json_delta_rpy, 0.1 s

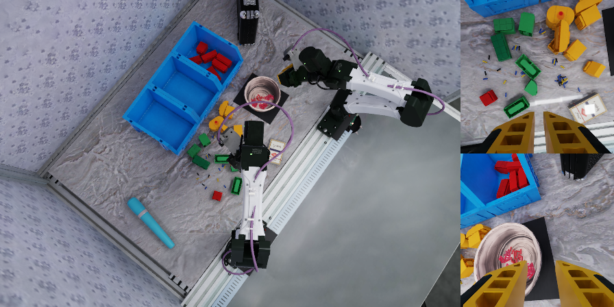R 251 -258 119, 69 15 -71, -9 -95 -30, 29. L 191 95 184, 30 -3 -95, -12 -99 0, 8. Camera 87 285 1290, 11 -16 -98, -79 -61 1

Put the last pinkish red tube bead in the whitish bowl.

{"right": {"position": {"x": -0.1, "y": 0.2, "z": -0.8}, "rotation": {"roll": 0.0, "pitch": 0.0, "yaw": -0.2}, "grip": 0.32}, "left": {"grip": 0.08}}
